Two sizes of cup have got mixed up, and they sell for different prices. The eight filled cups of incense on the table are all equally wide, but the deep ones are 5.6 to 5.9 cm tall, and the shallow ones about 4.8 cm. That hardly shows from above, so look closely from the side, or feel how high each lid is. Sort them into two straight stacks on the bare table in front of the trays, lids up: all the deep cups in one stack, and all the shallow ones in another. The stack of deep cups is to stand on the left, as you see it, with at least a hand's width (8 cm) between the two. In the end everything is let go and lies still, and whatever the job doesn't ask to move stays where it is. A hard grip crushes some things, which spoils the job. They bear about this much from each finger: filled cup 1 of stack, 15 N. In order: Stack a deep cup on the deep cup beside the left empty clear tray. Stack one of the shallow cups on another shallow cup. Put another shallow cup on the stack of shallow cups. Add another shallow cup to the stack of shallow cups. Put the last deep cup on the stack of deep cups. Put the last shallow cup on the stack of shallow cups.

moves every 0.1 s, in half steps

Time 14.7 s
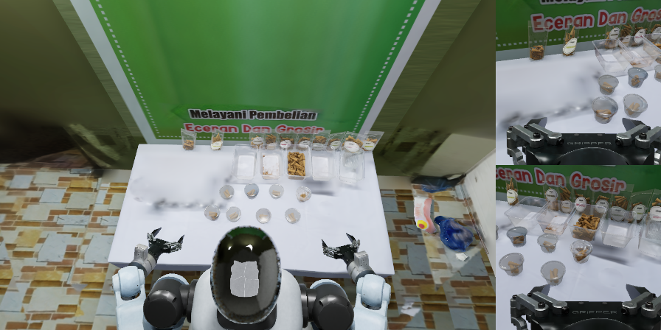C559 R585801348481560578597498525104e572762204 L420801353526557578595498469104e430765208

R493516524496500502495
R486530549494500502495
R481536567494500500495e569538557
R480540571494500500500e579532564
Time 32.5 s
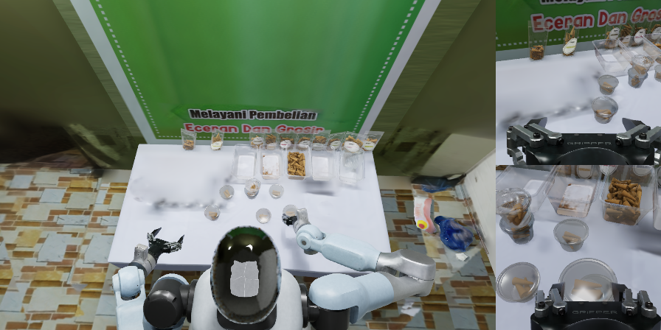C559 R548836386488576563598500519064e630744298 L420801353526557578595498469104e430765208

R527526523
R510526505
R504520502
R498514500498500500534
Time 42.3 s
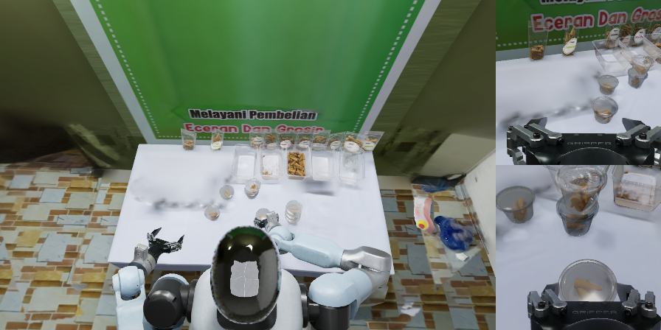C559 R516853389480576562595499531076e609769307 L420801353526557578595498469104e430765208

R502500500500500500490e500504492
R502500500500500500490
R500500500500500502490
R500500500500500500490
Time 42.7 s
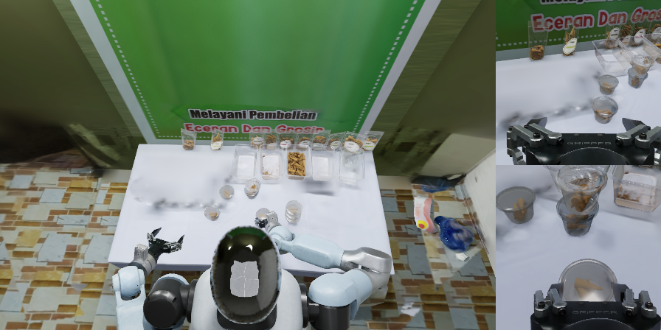C559 R516853389480576562595500531066e609770307 L420801353526557578595498469104e430765208

R502500500500500500490
R502500500500500500490
R502500500500500500490
R500500500500500500495
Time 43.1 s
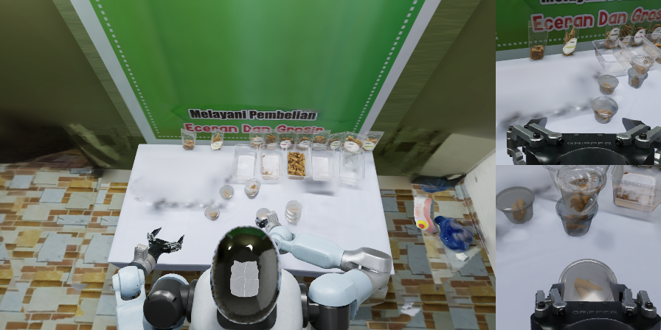C559 R516853389480576562595500531064e609769307 L420801353526557578595498469104e430765208

R500472500500500500495
R500442500500500500495
R498400506502500502505
R498378506
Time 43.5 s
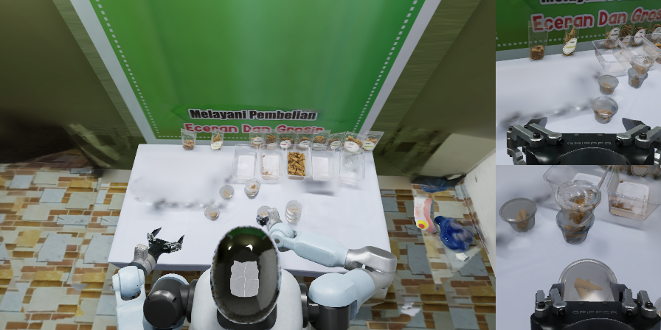C559 R517841388481577561595499531064e612766307 L420801353526557578595498469104e430765208

R504362506
R508360506502498502500
R540374508502496502500
R569390509504496502500
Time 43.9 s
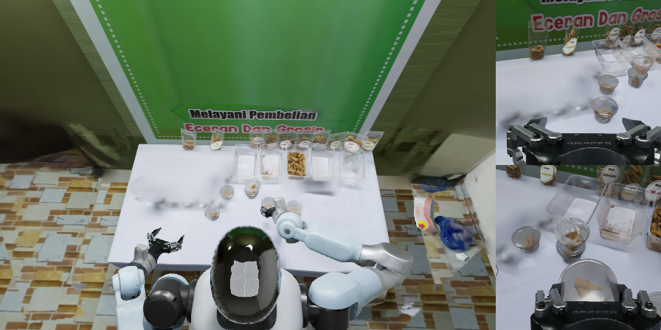C559 R524816389480577560595500532064e621755306 L420801353526557578595498469104e430765208

R598438507
R602474503504496500500e571400436
R596500501e555412443
R576506502500498500500
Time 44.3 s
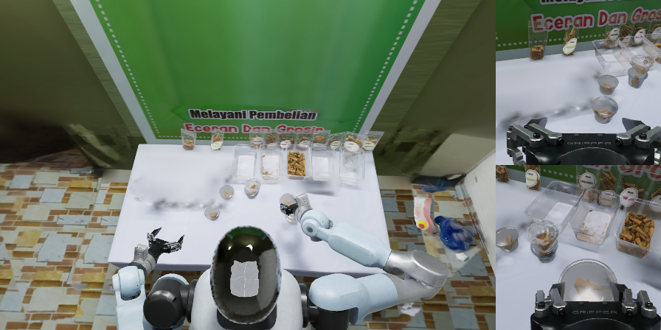C559 R543811389478576561594500535064e633738295 L420801353526557578595498469104e430765208

R536506500
R516504501
hold
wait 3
R510504497
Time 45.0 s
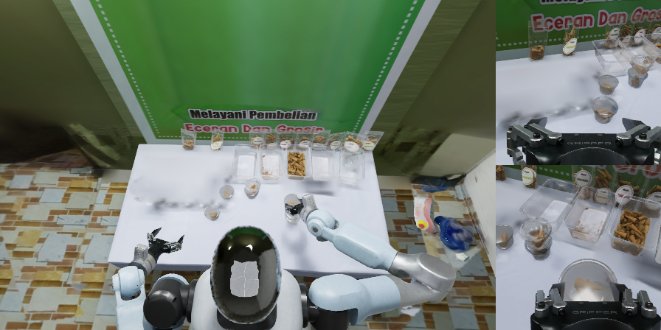C559 R547812389477576561594500535064e635735292 L420801353526557578595498469104e430765208

R524508497
R526516497
R516520499
R506522500
